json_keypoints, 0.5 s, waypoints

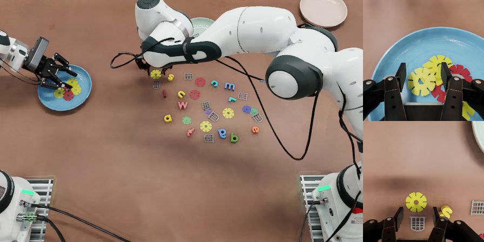R 475 73 31, -2 -1 -100, 0 -100 1, 55. L 443 392 29, -17 -77 -61, -98 22 0, 53. Camera -214 -5 1083, 42 -1 -91, -2 -100 0
{"right": {"points": [477.4, 74.2, 151.4, 475.3, 110.9, 31.1, 475.0, 35.5, 31.7]}, "left": {"points": [463.2, 484.6, 102.3, 407.1, 400.0, 28.8, 478.2, 384.3, 28.7]}}

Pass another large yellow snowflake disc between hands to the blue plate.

{"right": {"points": [483.2, 78.9, 132.3, 483.7, 116.2, 12.3, 482.8, 41.0, 12.4]}, "left": {"points": [462.7, 485.9, 102.0, 406.6, 400.4, 29.4, 477.6, 384.8, 29.3]}}
